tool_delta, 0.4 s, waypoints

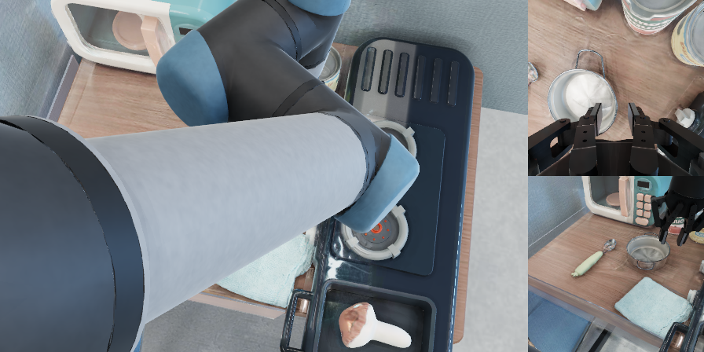R 3 696 343, -14 99 -4, 95 15 28, 31. Camera 758, 0 93 37, 100 0 0

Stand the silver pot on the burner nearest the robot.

R501500526500500500501
